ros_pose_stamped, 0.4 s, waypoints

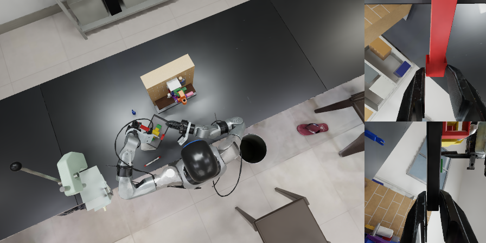R 244 52 187, 61 79 2, -44 32 84, 12. L 304 199 195, 62 -14 -77, -48 71 -52, 21. Camera 17 69 1189, 20 -8 -98, -41 -91 -1
right_pose: {position: {x: 0.2437, y: 0.0516, z: 0.1870}, orientation: {x: 0.029, y: 0.701, z: 0.582, w: 0.412}}
right_gripper: {position: 0.0118}
left_pose: {position: {x: 0.3045, y: 0.1991, z: 0.1955}, orientation: {x: -0.334, y: 0.879, z: -0.187, w: 0.283}}
left_gripper: {position: 0.0215}

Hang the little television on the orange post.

right_pose: {position: {x: 0.2438, y: 0.0513, z: 0.1909}, orientation: {x: 0.029, y: 0.694, z: 0.588, w: 0.415}}
right_gripper: {position: 0.0000}
left_pose: {position: {x: 0.2973, y: 0.1922, z: 0.1928}, orientation: {x: -0.334, y: 0.881, z: -0.188, w: 0.278}}
left_gripper: {position: 0.0100}
